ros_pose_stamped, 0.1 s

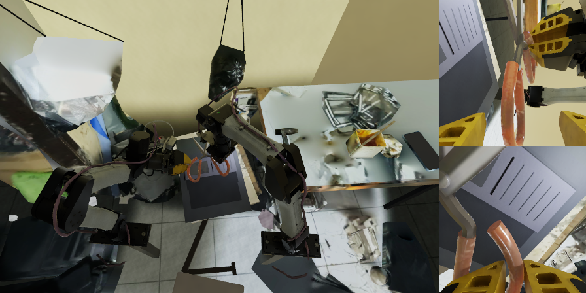R 271 -47 124, -2 -4 -100, 78 -63 1, 13. L 232 84 129, 8 -96 -25, -4 -25 97, 58. Camera -159 -50 947, 50 2 -86, 6 -100 1
right_pose: {position: {x: 0.2713, y: -0.0473, z: 0.1240}, orientation: {x: 0.903, y: 0.429, z: -0.017, w: 0.013}}
right_gripper: {position: 0.0132}
left_pose: {position: {x: 0.2319, y: 0.0840, z: 0.1287}, orientation: {x: 0.790, y: 0.010, z: 0.044, w: 0.611}}
left_gripper: {position: 0.0582}

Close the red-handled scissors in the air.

right_pose: {position: {x: 0.2716, y: -0.0442, z: 0.1303}, orientation: {x: 0.904, y: 0.428, z: -0.008, w: 0.003}}
right_gripper: {position: 0.0000}
left_pose: {position: {x: 0.2297, y: 0.0823, z: 0.1261}, orientation: {x: 0.790, y: 0.008, z: 0.043, w: 0.612}}
left_gripper: {position: 0.0576}
